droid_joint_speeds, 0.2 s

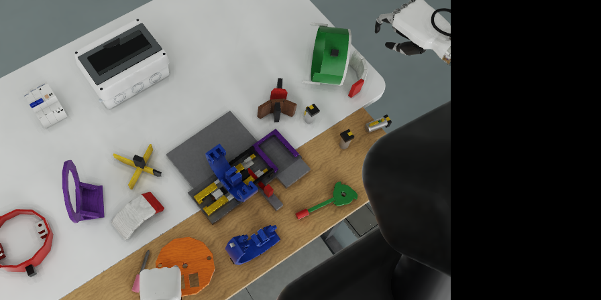R joints -13 -65 80 98 -100 -15 -5, 437 -396 265, 31 59 -74, 78 30 56, 29, tips -112 114 151, -125 167 165, -106 114 121, -122 112 104, -143 110 95. L joints -5 48 -24 -105 130 6 23, 241 226 50, -15 -39 -91, 92 -38 1, 13, tips 48 118 186, 51 168 196, 52 125 145, 71 130 131, 93 133 126. Camera 27 244 1173, 36 -22 -91, -52 -85 0

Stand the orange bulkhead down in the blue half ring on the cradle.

[0.00, 0.00, 0.00, 0.00, 0.00, 0.00, 0.00, 0.62, 0.000, 0.000, 0.000, 0.000, 0.000, 0.000, 0.000, 0.000, 0.000, 0.000, 0.000, 0.000, 0.000, 0.000, 0.000, 0.00, 0.12, -0.05, -0.21, -0.07, -0.10, 0.05, 1.00, 0.000, 0.000, 0.000, 0.000, 0.000, 0.000, 0.000, 0.000, 0.000, 0.000, 0.000, 0.000, 0.000, 0.000, 0.000]
